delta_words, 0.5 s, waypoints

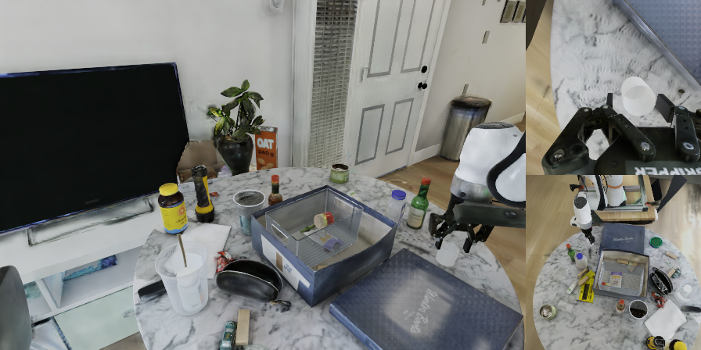R 506 536 594, 1 100 -2, -97 1 23, 65. Camera 587, -1 45 89, 100 2 0

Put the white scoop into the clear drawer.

R left 5 down 12 near 1 tipaway 1 close 1
